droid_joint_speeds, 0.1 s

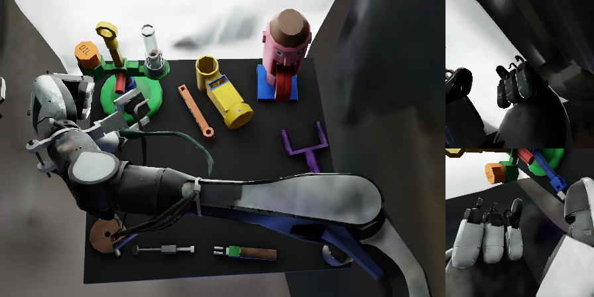R joints -2 -121 84 -64 -47 -41, 487 181 183, 16 -11 -98, -65 -76 -2, 71, tips 39 115 64, 42 17 71, 24 70 -1, 38 69 -17, 50 68 -32. L joints 17 -27 50 132 42 -83, 520 329 295, 68 -41 -61, 74 35 58, 46, tips 22 -103 78, 21 -29 79, 20 -72 15, 37 -71 4, 53 -69 -8. Camera 150 -3 854, 37 -2 -93, -3 -100 0

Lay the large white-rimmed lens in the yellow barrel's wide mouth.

[-0.29, -0.01, -0.27, -0.52, 0.09, 0.18, 0.12, 0.000, 0.000, 0.000, 0.000, 0.000, 0.000, 0.000, 0.000, 0.000, 0.000, 0.000, 0.000, 0.000, 0.000, 0.000, 0.01, 0.01, 0.02, 0.05, -0.04, -0.06, 0.45, 0.000, 0.000, 0.000, 0.000, 0.000, 0.000, 0.000, 0.000, 0.000, 0.000, 0.000, 0.000, 0.000, 0.000, 0.000]
